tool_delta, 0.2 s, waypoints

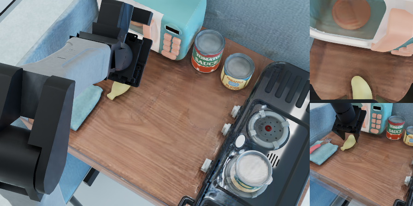R -69 795 417, 16 87 47, 95 0 -33, 54. Camera 823, 0 91 41, 100 0 0

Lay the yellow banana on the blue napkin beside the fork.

R490501504498497502501
